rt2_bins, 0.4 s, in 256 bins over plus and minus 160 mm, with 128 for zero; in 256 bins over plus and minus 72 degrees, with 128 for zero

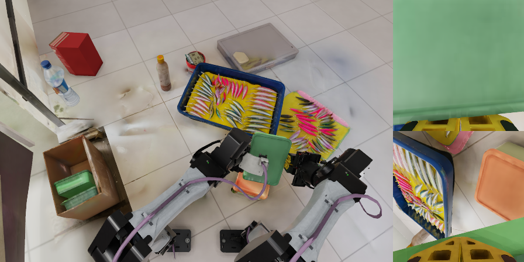R 235 -261 194, 64 24 -73, -77 18 -61, 0. L 269 -129 190, 48 -58 -65, -71 18 -69, 0. Camera -4 33 854, 46 0 -89, 1 -100 0

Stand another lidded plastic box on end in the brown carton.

0 128 121 128 118 91 128 255 126 130 127 119 91 130 255
